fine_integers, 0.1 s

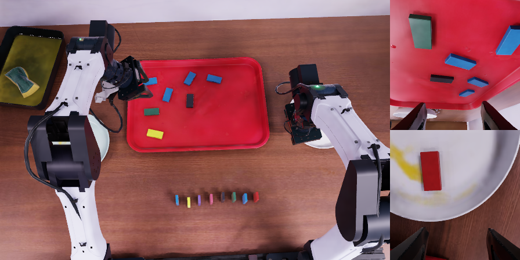R 342 -264 71, 11 -17 -98, -99 -15 -9, 47. L 474 145 92, 10 -54 -84, 98 20 0, 46. Camera 27 28 902, 36 -1 -93, -4 -100 0
34208,-26389,7120,23197,-20132,3033,4655,47394,14461,9196,16805,20492,-5041,4566

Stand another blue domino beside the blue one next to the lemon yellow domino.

37154,-28754,6996,22003,-19064,5214,4602,51590,15857,8145,16953,20300,-4244,4562
